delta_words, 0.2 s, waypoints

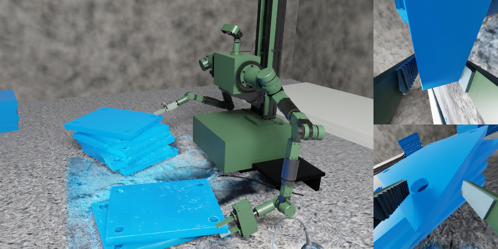R -215 720 2193, -87 37 -32, -21 31 93, 86. L 144 887 1142, -91 29 -31, 28 96 7, 49. Camera 965, 0 34 94, 100 0 0

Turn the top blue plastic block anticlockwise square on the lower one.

R right 0 close 1 L right 1 up 3 away 3 tipleft 1 close 44
